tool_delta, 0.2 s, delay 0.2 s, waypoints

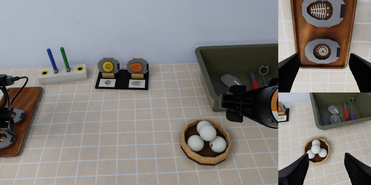R 193 306 261, 10 76 64, 99 1 -16, 65. L -368 467 333, 0 99 11, 100 -1 5, 80. Camera 525, -2 71 70, 100 2 0

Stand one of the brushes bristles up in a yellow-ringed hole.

R500500500500500500501 L580559489504558499478
